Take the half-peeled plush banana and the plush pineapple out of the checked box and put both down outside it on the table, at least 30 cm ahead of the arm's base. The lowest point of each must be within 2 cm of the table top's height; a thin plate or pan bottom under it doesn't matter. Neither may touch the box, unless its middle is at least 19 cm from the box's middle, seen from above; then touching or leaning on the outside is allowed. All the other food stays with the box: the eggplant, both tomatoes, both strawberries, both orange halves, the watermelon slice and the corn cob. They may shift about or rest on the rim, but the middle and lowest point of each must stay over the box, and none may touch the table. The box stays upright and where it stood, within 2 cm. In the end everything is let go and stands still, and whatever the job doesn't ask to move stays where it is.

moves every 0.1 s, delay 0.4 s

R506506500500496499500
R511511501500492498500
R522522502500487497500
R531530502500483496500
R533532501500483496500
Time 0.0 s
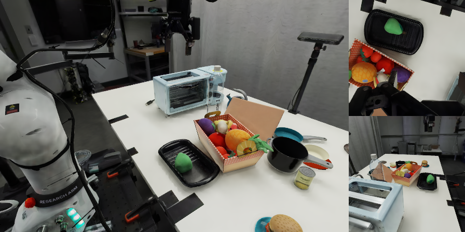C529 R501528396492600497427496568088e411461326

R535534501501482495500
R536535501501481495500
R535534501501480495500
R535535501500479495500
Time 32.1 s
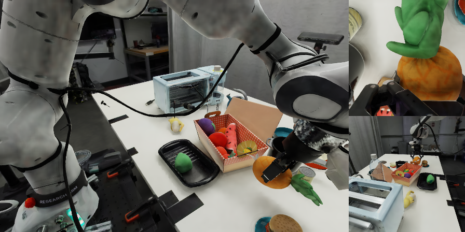C529 R567606339479594525418497443076e476485337

R507512506506499498490
R507510505506499497490
R508510505506500497490
R508510505506500496490
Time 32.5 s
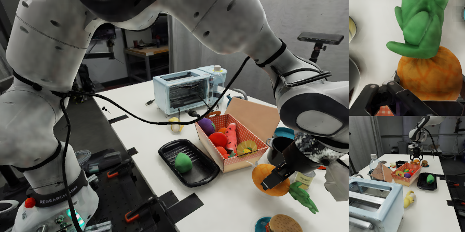C529 R567613340476594526419495442076e480490337

R509511505506500496490
R508511505505499496490
R508509505505499496514
R508506505505500497512
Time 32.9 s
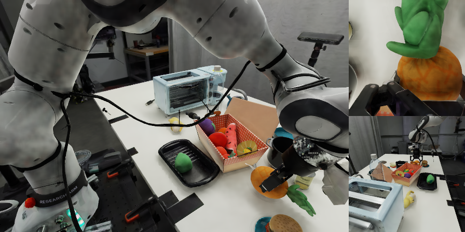C529 R567616340475593526419494442076e482492337

R508504505505500497512
R508503504505500496506
R508502504505500496500
R508502504505500497500
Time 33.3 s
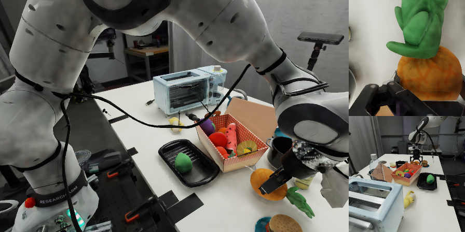C529 R567618340475593526419495442079e482493337

R506502503505500497500
R504502502503500498500
R502502501
R501501501
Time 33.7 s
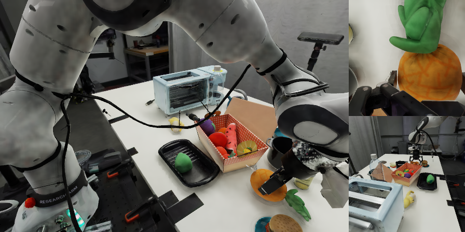C529 R568619340476593527419496442088e483493337

R500500502
hold
hold
hold
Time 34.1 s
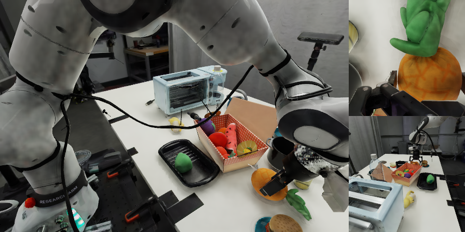C529 R569619341478593531419500442088e483493335

hold
R499493500
R499487500
R499470500
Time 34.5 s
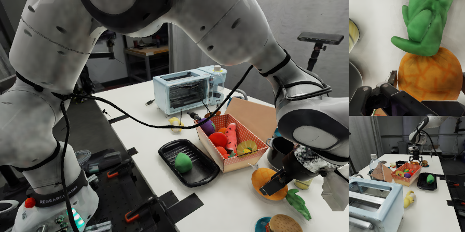C529 R569619341478593531419500442088e483493335

R497454499
R495435499495500498500
R492421497489500495500
R489420496484501493500
R483425498483502493500
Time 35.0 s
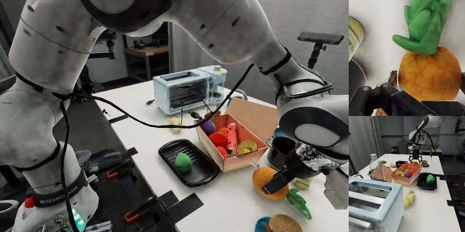C529 R571617341479593531419502441088e482492336

R480444499485502494500
R480462496488503495500
R482482493492503498500
R484494491494503499500
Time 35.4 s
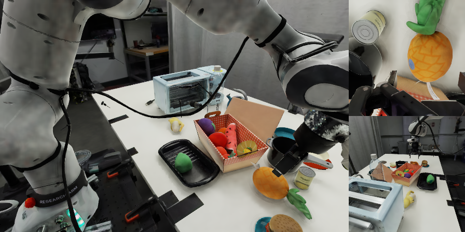C529 R575597341486596523420503440088e475484336

R487500491495503500500
R488501492496503501500
R489500494496502501500
R490498495496502501500
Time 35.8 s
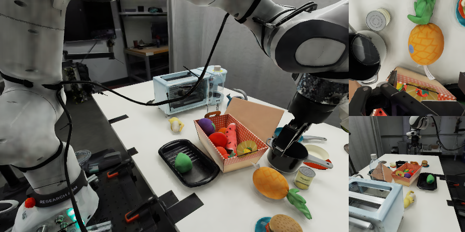C529 R573584343492599515420502440088e466477338

R491498496497502500500
R493497498
R495498499
R498498499
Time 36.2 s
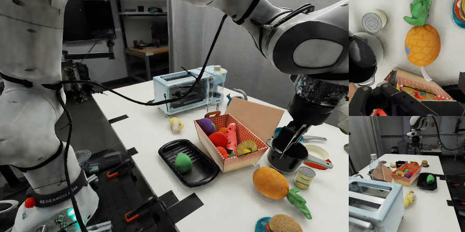C529 R572585341491599513420501440088e465476338

hold
hold
R502502500
R502502500
